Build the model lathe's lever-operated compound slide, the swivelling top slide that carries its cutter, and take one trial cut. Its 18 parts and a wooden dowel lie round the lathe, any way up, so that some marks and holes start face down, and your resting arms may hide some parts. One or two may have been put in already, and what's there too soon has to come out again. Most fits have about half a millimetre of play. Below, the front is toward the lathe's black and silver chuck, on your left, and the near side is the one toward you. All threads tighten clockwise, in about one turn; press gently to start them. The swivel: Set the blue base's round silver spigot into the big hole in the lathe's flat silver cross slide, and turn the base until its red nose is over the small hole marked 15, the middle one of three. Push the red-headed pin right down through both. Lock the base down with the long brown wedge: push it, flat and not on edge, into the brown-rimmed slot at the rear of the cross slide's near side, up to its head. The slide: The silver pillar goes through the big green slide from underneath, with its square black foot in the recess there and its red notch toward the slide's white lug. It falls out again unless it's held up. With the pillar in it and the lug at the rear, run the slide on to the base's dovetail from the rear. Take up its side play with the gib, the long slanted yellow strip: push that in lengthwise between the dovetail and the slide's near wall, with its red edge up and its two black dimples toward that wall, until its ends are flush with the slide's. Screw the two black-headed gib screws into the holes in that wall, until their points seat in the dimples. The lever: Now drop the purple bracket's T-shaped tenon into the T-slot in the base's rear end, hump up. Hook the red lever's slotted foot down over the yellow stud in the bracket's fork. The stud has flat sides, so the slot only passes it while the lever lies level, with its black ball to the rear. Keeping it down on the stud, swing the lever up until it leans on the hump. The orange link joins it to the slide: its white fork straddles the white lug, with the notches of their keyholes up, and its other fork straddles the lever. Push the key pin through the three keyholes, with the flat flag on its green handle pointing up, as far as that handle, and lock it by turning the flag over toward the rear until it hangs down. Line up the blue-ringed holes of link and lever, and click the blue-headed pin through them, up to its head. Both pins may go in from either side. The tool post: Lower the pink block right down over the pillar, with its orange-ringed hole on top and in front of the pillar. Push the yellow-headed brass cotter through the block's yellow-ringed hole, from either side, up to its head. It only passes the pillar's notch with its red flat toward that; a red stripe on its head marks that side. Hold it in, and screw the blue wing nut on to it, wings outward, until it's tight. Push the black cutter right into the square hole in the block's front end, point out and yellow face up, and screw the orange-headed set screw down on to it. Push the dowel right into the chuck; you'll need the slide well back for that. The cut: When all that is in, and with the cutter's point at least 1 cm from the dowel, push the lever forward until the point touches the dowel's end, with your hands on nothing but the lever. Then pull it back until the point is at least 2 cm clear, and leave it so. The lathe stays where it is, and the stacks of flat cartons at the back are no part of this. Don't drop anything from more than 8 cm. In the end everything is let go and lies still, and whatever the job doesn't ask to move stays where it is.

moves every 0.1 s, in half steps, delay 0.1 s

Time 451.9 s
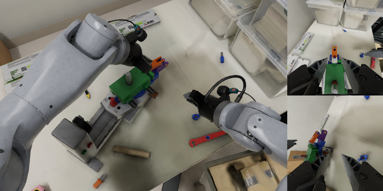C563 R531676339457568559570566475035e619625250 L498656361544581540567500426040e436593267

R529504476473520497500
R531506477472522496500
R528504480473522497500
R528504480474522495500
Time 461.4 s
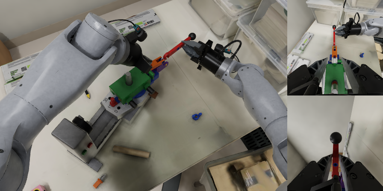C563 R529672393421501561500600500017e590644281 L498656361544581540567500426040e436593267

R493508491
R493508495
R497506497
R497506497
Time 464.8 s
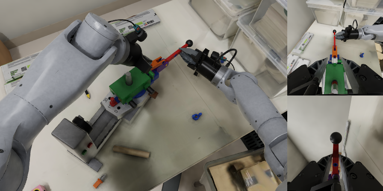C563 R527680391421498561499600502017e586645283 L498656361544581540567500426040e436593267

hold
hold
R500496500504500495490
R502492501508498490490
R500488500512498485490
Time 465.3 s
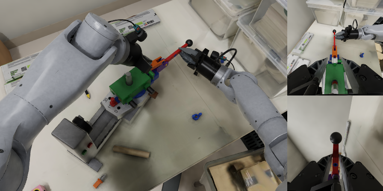C563 R527680391421498561501600504017e586645283 L498656361544581540567500426040e436593267

R501484498514500484490
R501480496518500479490
R499478496521500476490
R498476495524500474490
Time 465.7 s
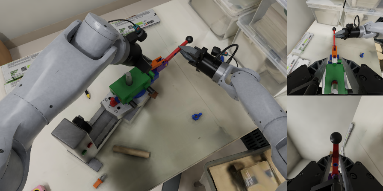C563 R526676391421502561514598515017e590643282 L498656361544581540567500426040e436593267

R496476492524500473490
R494476492524500473490
R495476490524500473490
R493478489524500473490
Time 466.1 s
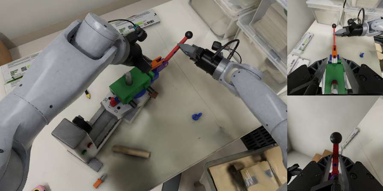C563 R525671390422506562532589532017e595641280 L498656361544581540567500426040e436593267

R491478488524500473490
R490480486523500472490
R488480485524500473490
R486482485524498473490e515494486
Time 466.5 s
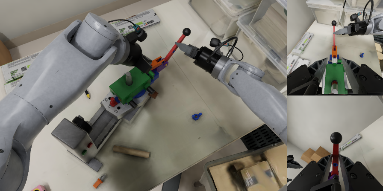C563 R523667388423510564549573547017e600639278 L498656361544581540567500426040e436593267

R486482485524498474490e513494488
R487484483524500474490
R485486482524500474490
R483486481524500474490
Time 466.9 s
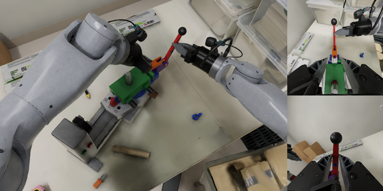C563 R520663385426513565561553559017e603637276 L498656361544581540567500426040e436593267

R483488481524500473490
R489494488514500484490
R491494488511500487490
R489496488514500484490
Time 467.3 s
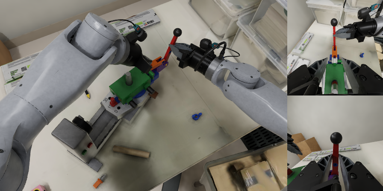C563 R517661383428515568568534565017e606635275 L498656361544581540567500426040e436593267

R488496487514500484490
R493498491508500490490
R494498494506498494490
R493498491508498490490
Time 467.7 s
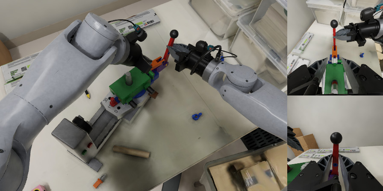C563 R516661381430516569571522567017e607634275 L498656361544581540567500426040e436593267

R493498491510500489490
R493498491510500489490
R493500491508500490490
R496500494505500493490
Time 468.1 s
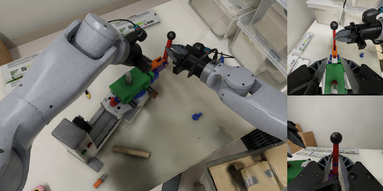C563 R514660380431517570572512568017e607633276 L498656361544581540567500426040e436593267

R497500497
hold
hold
hold
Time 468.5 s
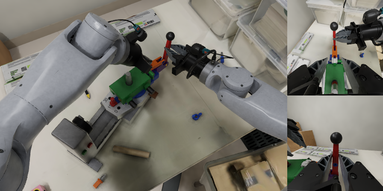C563 R514660380431517570572510568017e608633276 L498656361544581540567500426040e436593267

R496500492506500494490
R493500489510500489490
R491500488513500486490
R489500488513500486490
R493500491508500490490
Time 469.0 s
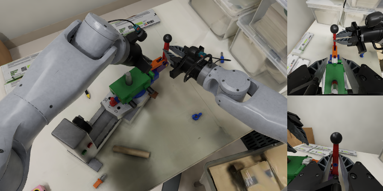C563 R512660378433517572573498569017e608632276 L498656361544581540567500426040e436593267

R494502492507500492490
R493502491510498491490
R493502491510500491490
R492502493510500489490
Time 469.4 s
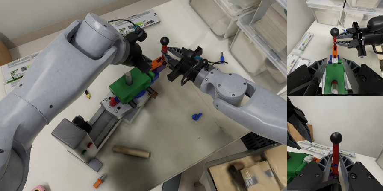C563 R511660376434517573572488568017e608632276 L498656361544581540567500426040e436593267

R494502494507500492490
R497502497
hold
hold
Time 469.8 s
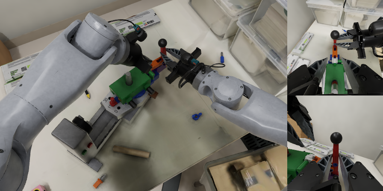C563 R510660375435517574572482567017e608632276 L498656361544581540567500426040e436593267

hold
R494502494507500492490
R489504490512500485490
R490504492511500487490
R492504493510498489490
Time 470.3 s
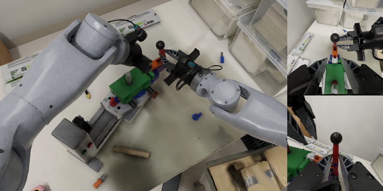C563 R509661374436517575570473566017e608632276 L498656361544581540567500426040e436593267

R492502493510498489490
R492502493508500488490
R494502494508500490490
R494504494507500492490
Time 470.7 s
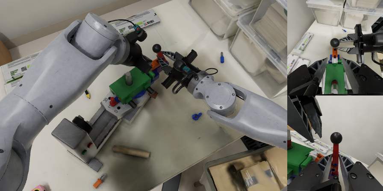C563 R507661373437517576567463564017e608632277 L498656361544581540567500426040e436593267

R497502497504500495514
R498500499501500498514
R500500500500500500512
hold
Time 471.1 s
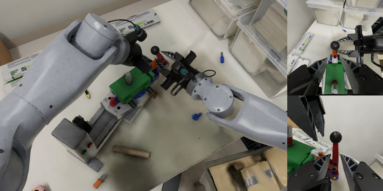C563 R507662372438517576566459563028e608632277 L498656361544581540567500426040e436593267

hold
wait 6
R514496484
R526494467
R550504467496508501500
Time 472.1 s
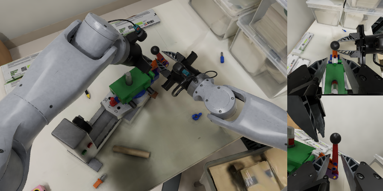C563 R508661370438516576566459563029e609630276 L498656361544581540567500426040e436593267

R567512472489516502500
R545512482491510501500
R544518496489514502500
R559522512485526507500
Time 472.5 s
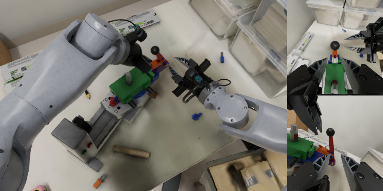C563 R519662367444519581572464559029e615625272 L498656361544581540567500426040e436593267

R542518508490520505500 Le499484502
R540520508487518506500 L504506501e505486504
R555524517482526509500 L502512505
R542518513488520504500 L509508503
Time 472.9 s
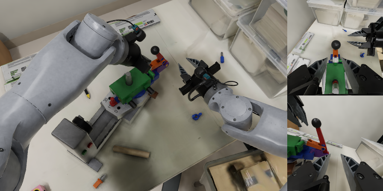C563 R529666369457525587583473549029e616625268 L497657362544581540568500426040e436592267

R540518514488520504500 L515510501
R556524522483526507500 L516512503
R541516516489518507500 L515512501
R543520517490520505500e489520483 L515512501
